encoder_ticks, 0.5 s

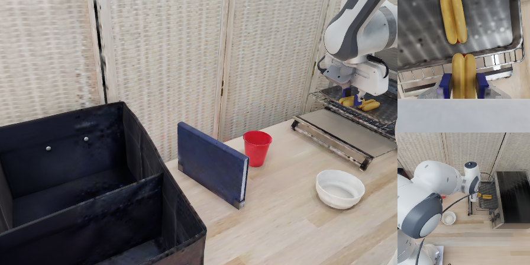R joints -37 14 -1 -131 -20 147 -54, 417 -347 160, -7 -19 -98, -98 21 3, 32. Camera -93 517 560, 72 -48 -50, -54 -84 3
1624,2206,2037,560,1820,3718,1428,32

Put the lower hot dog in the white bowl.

1692,2064,2031,307,1764,3756,1725,25
